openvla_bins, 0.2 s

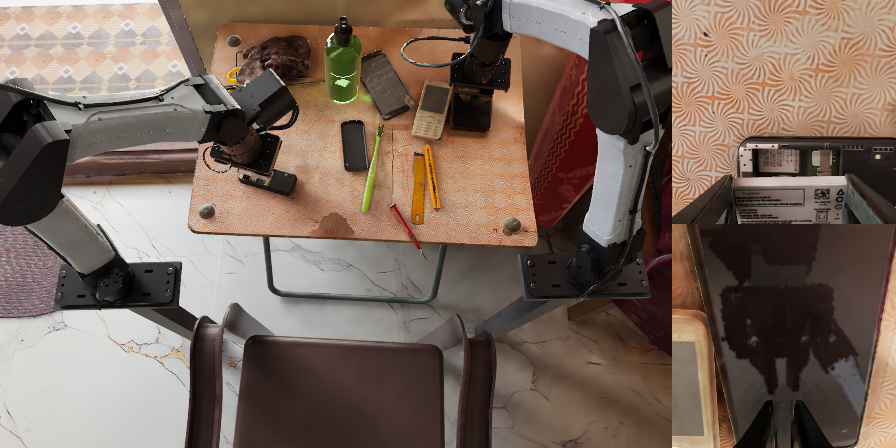R 254 -234 989, 3 37 93, 99 14 -9, 11. L -144 -115 932, 4 12 99, 95 29 -7, 53. Camera 886, -2 -34 -94

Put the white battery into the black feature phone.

112 135 124 129 130 134 89 128 128 128 128 128 128 123
